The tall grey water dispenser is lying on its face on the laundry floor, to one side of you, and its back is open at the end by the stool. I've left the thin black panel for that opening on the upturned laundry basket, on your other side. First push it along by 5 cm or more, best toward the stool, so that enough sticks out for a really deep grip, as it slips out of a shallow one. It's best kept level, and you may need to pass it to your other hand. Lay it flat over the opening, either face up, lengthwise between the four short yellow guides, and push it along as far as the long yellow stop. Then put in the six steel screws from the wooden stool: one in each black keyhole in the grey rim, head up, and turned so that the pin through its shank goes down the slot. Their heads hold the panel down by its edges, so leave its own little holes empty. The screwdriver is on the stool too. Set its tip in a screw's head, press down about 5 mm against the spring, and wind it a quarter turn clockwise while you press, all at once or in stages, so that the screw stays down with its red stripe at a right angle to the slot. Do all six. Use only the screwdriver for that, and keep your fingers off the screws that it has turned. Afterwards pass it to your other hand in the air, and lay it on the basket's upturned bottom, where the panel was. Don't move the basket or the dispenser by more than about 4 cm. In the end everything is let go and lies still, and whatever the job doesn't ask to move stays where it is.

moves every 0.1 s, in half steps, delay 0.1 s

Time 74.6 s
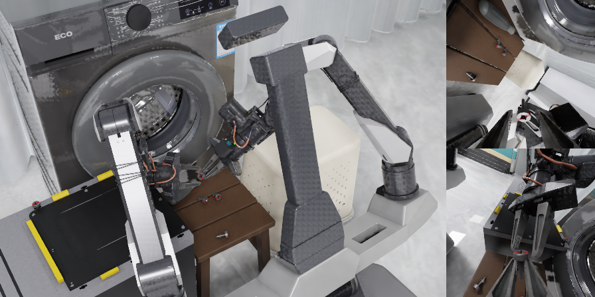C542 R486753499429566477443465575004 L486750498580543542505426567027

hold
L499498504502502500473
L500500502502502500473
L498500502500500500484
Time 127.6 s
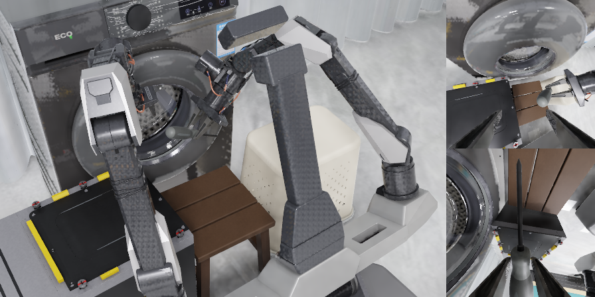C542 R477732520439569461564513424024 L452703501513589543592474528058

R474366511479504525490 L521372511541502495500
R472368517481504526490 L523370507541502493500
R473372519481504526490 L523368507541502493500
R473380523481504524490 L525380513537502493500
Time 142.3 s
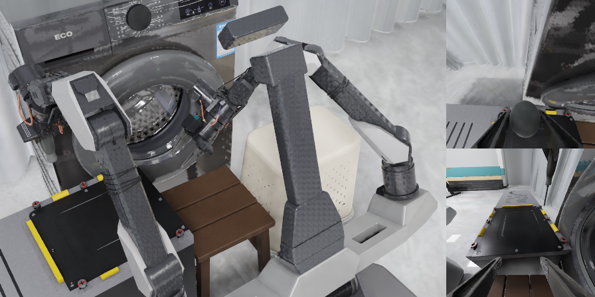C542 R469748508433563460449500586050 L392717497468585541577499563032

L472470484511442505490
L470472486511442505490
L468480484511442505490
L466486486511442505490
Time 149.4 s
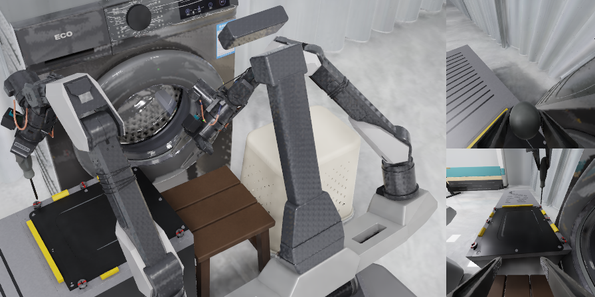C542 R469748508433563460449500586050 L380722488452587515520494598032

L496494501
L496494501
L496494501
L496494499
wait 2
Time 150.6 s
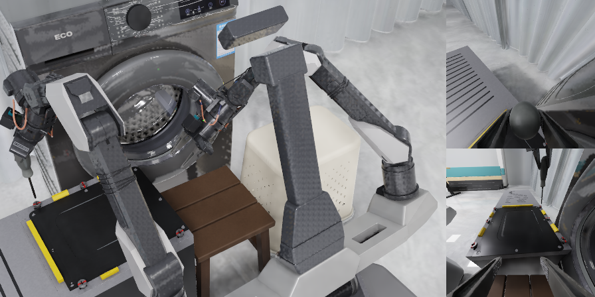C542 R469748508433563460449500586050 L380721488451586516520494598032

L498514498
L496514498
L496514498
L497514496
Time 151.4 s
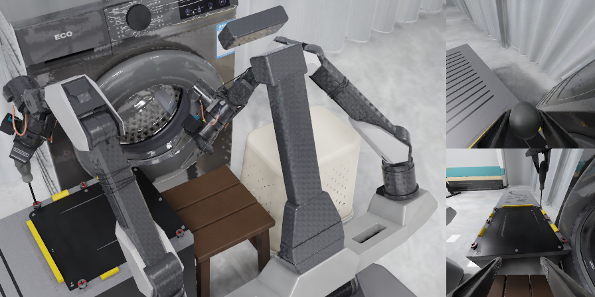C542 R469748508433563460449500586050 L379725487452586516520493598032

L504518499
L504516499
L504514499
L504510501
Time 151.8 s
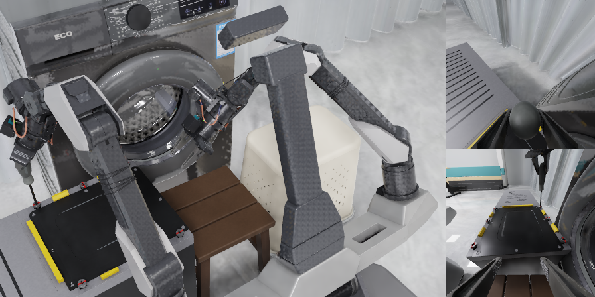C542 R469748508433563460449500586050 L379726487452586515519493598032

L504510501
L504510501
L504510501
L502508500
L502508500
L502506500
L502504500
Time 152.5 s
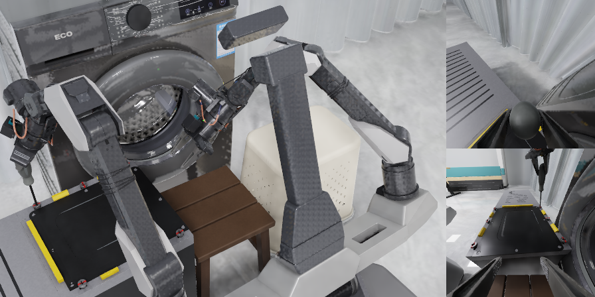C542 R469748508433563460449500586050 L379727487452586515519493598032

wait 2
L502508496496500498490
L506512497497500496490
L509516495495500493490
L511520493495500493490
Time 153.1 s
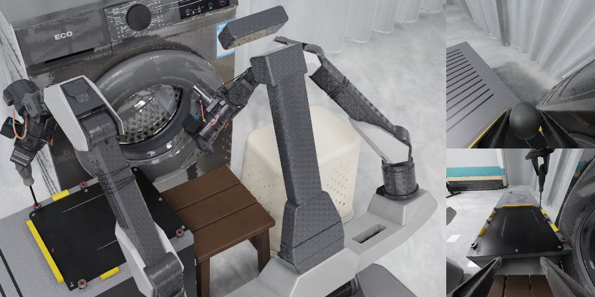C542 R469748508433563460449500586050 L379727487453587515519494598032

L511520493495506493490
L511520493495512495490
L509520491495526495490
L511520491495534495490
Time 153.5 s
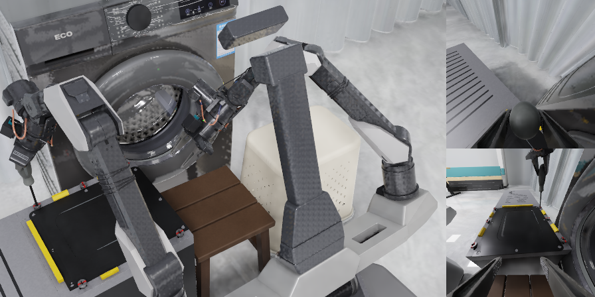C542 R469748508433563460449500586050 L379727487453587517526495596032

L509520491495542495490
L511520491494550497490
L511520489494550497490
L511520489494550497490
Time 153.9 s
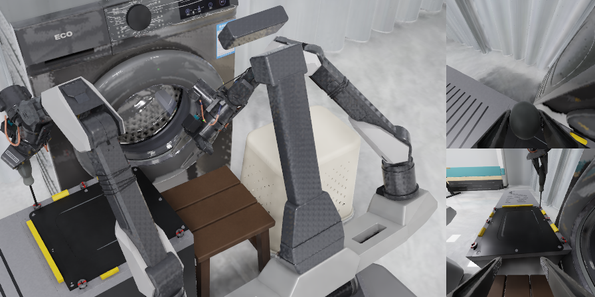C542 R469748508433563460449500586050 L379727487459586530556498583032

L509520489495550495490
L509520489495550495490
L507520491494548497490
L507518493494548497490
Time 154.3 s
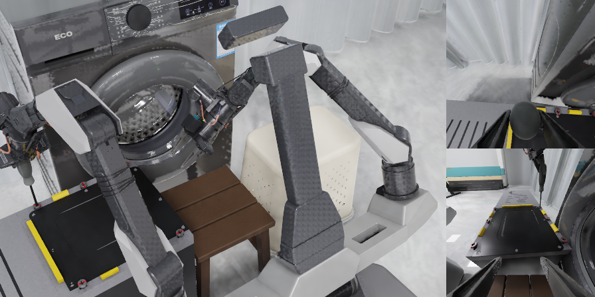C542 R469748508433563460449500586050 L379727487469585542583502556032

L507518493493550495490
L505518493493550495490
L505518493494548497490
L505518493494548497490
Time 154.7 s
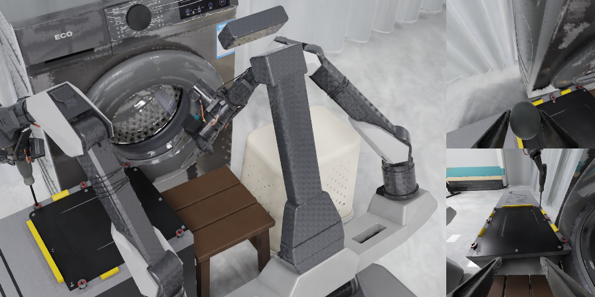C542 R469748508433563460449500586050 L380727487484586549598506521032

L505516493492548497490
L503516494492548497490
L503516494494548497490
L501516494494548497490
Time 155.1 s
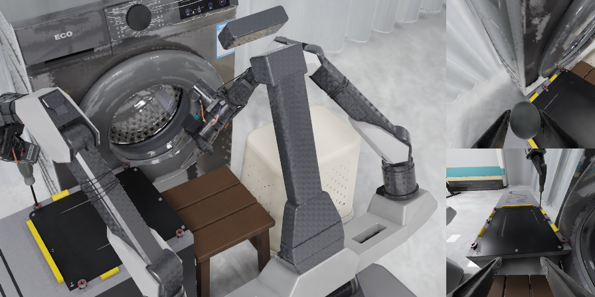C542 R469748508433563460449500586050 L380727487500587549598510483032

L501516494495526495490
L501516496495506495490
L502508498
L502500498498500498490
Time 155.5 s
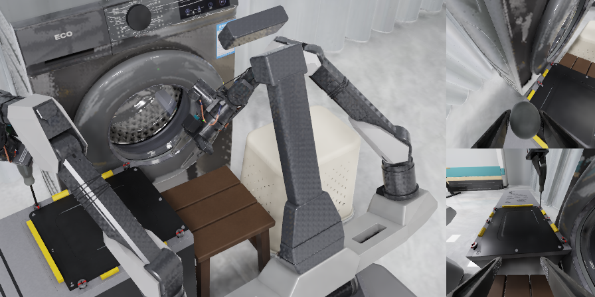C542 R469748508433563460449500586050 L379727487508587548594510467032

L502494500500500500490
L502486500
L500480498
L501478496500502500490
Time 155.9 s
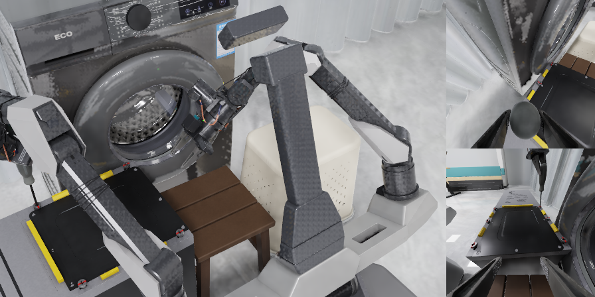C542 R469748508433563460449500586050 L380726487508588547594509467032

L508470503502496500490
L515462508502490502490
L526456519503482504490
L539458527503476504490
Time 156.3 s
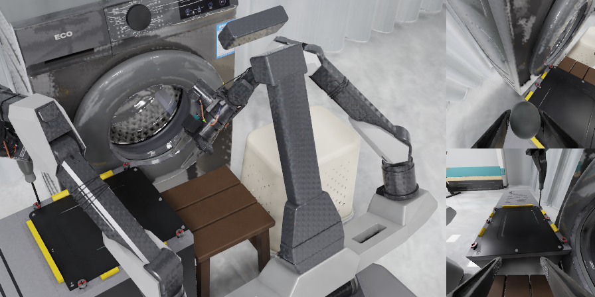C542 R469748508433563460449500586050 L381723487508588547596506474032

L556462531504470502490
L562466534506464503490
L568466537506460503490
L572466539506460503490
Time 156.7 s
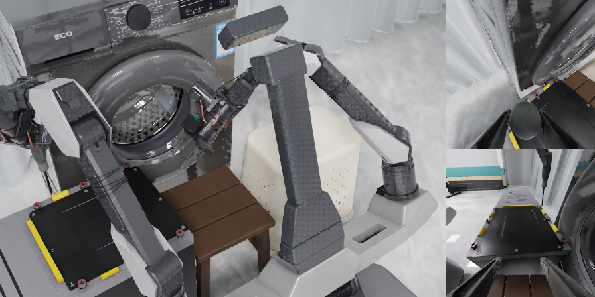C542 R469748508433563460449500586050 L390719493496587549600504501032

L573468542508458501490
L573470542508458501490
L575472542508456501490
L575474544508456501490
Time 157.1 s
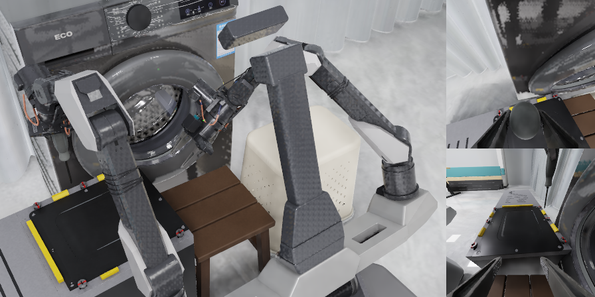C542 R469748508433563460449500586050 L402717499480587545593503536032

L577476546508456499490
L575476548510456499490
L573480546508456499490
L571482547508458499490
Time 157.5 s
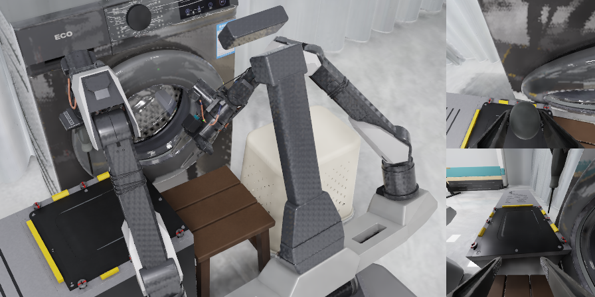C542 R469748508433563460449500586050 L416715506466586537574500567032

L569484547508458497490
L569488547506460497490
L563490544506462499490
L557494544506464499490
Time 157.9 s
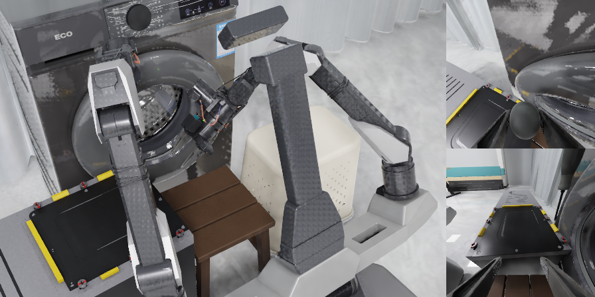C542 R469748508433563460449500586050 L428714513457586527548496588032

L546496538504470499490
L536498535506474499490
L522506529506482501490
L513512526506490501490
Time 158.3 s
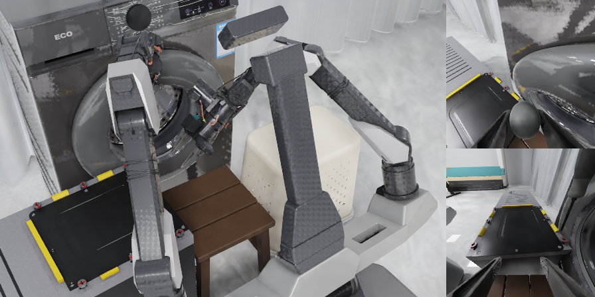C542 R469748508433563460449500586050 L436716519454587518527494596032

L498510516504496501490
L489506509
L485502506
L484502502
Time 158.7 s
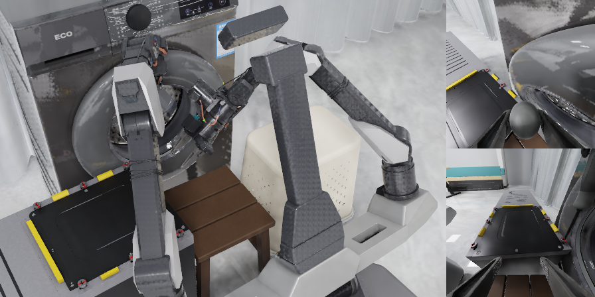C542 R469748508433563460449500586050 L438720522454587518525493597032

L486500502
L486498502
L488492502
L490488501
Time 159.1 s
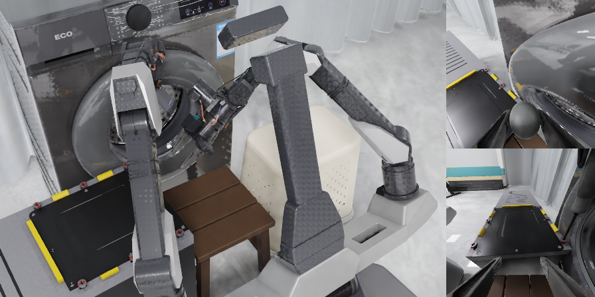C542 R469748508433563460449500586050 L436722522454587518525494597032

L494486503
L494486503
L494486503
L494486501
L494488501
L496492501
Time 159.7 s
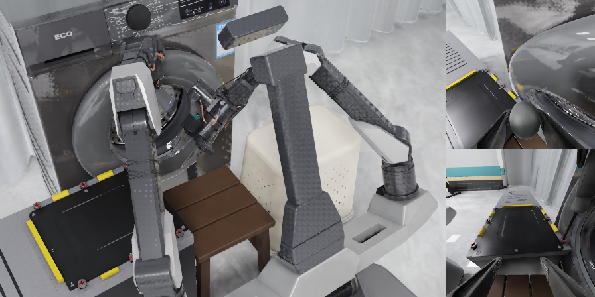C542 R469748508433563460449500586050 L436722522454587518525493597032

L498498500
L498498500
hold
hold
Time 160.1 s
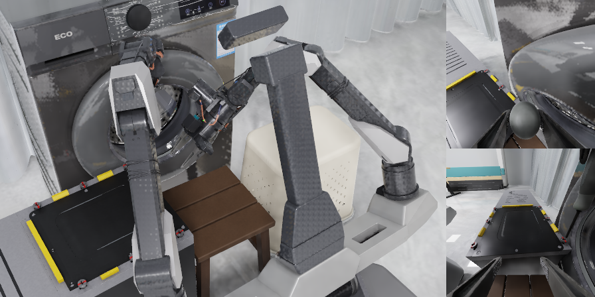C542 R469748508433563460449500586050 L436721522453586519525492597032

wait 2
L494506497
L490508497
L490510499
L494510501
L496510503
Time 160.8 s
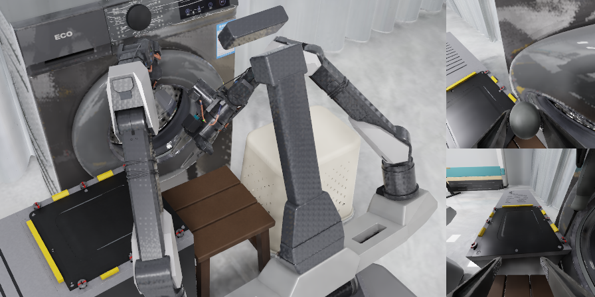C542 R469748508433563460449500586050 L434722522453586519525493597032

L496510503
L496510503
L496512503
L500512502
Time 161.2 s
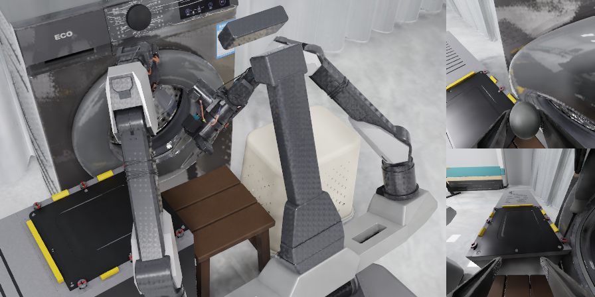C542 R469748508433563460449500586050 L433724522453586519525493597032

L502510502
L504514501
L504518499498500500490
L504516499
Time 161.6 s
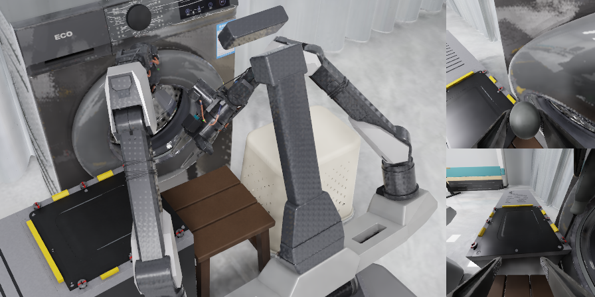C542 R469748508433563460449500586050 L433725523452586520524491597032

L504514499
L504514499
L504512499
L504512499
L504512499
L502512498
L502510498
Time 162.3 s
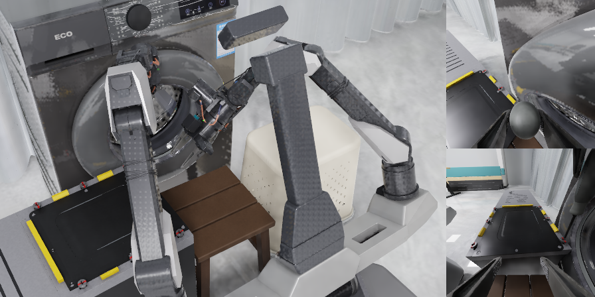C542 R469748508433563460449500586050 L433726523452586520524491597032

L502508498
L502504498
L502504498
L500500498
L500496500500500500490
L500490500
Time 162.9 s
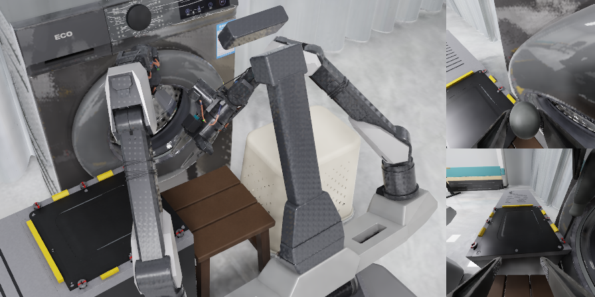C542 R469748508433563460449500586050 L433726523452586519524492597032

L500484498
L504476499
L510468499
L512470500
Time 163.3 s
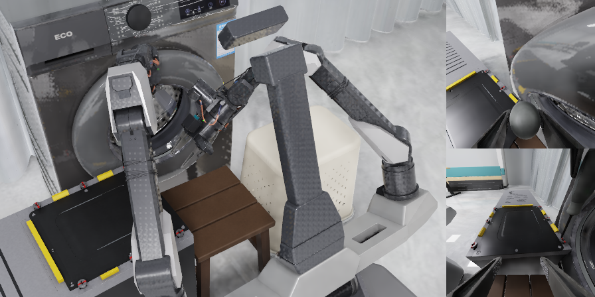C542 R469748508433563460449500586050 L433725521452586517524495597032

L514472504508500501490
L503476506508500501490
L495480507508500501490
L493486509508500501490
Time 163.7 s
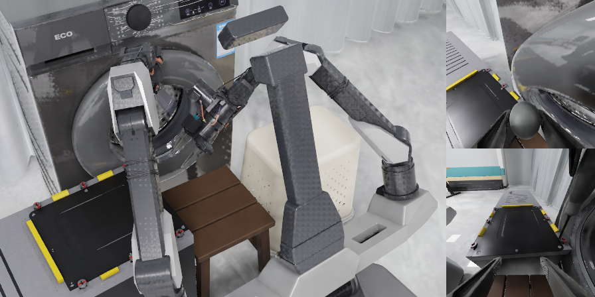C542 R469748508433563460449500586050 L435725521453587516525496597032

L493486509508498503490
L491484507508498503490
L491484507508498503490
L491482505508498501490
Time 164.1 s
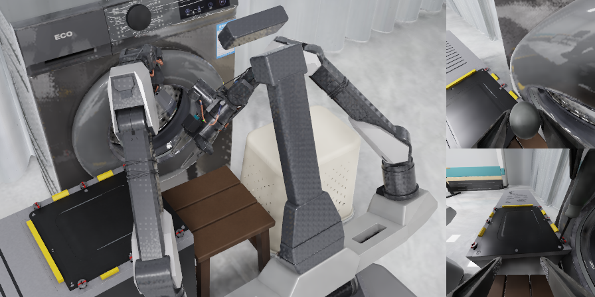C542 R469748508433563460449500586050 L435726521453587517525495597032

L491478505508498501490
L491476507508498503490
L493476507508498503490
L493478507508498503490
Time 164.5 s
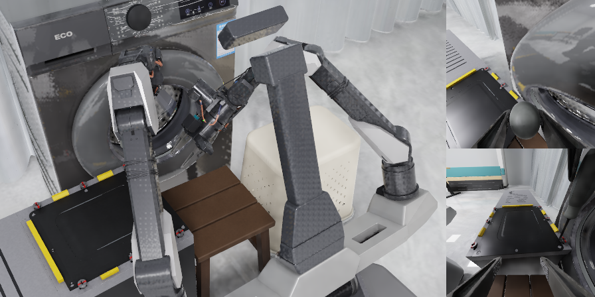C542 R469748508433563460449500586050 L435727521453587516525495597032

L495482505508500501490
L497486506
L497490506
L499496504
